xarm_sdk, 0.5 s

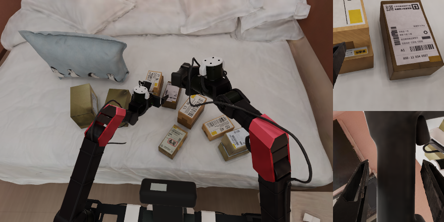R 497 -16 378, 72 58 -39, -52 7 -85, 44. L 579 98 137, 82 -40 -41, -38 -92 12, 100. Camera 3 -6 919, 52 6 -85, 8 -100 -2
right.set_servo_cartesian([496.7, -15.9, 377.7, -114.5, 20.4, -60.1])
right.set_gripper_position(371)
left.set_servo_cartesian([579.1, 97.6, 137.3, 163.4, -65.0, -7.6])
left.set_gripper_position(840)

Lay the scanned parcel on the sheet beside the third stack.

right.set_servo_cartesian([486.5, 19.2, 328.5, -120.4, 10.7, -52.1])
right.set_gripper_position(0)
left.set_servo_cartesian([528.7, 132.2, 188.5, 156.7, -70.9, -13.4])
left.set_gripper_position(846)
